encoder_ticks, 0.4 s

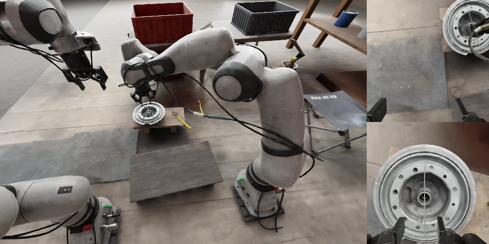R joints 40 32 6 -84 -3 115 36, 502 108 222, 0 0 -100, 17 -99 0, 47. L joints -2 -26 -9 -125 -4 100 0, 407 293 425, 1 0 -100, -18 -98 0, 89. Camera -159 3 821, 62 -11 -78, -18 -98 0
2501,2409,2121,1098,2009,3356,2459,47,2024,1750,1948,622,2002,3183,2048,89

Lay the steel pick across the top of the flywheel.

2509,2335,2127,1070,2015,3307,2470,89,2024,1750,1948,622,2002,3183,2048,89
